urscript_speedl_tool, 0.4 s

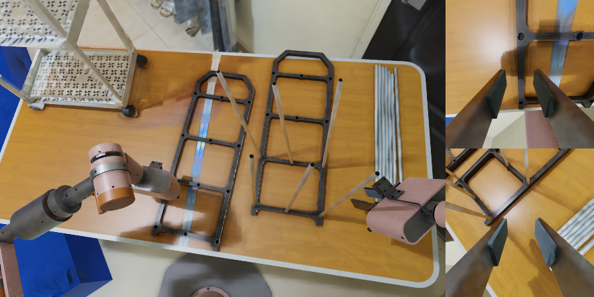R 237 711 132, -40 86 32, 78 14 60, 34. L -235 745 161, 0 100 -1, 97 0 -23, 34. Camera 797, -10 93 34, 99 10 0

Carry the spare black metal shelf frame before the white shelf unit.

speedl(in_tool([-0.001, 0.000, 0.001, 0.00, -0.04, 0.00]), a=5) # right
rq_move(145) # right
speedl(in_tool([0.000, 0.009, 0.010, 0.00, -0.01, -0.01]), a=5) # left
rq_move(145) # left
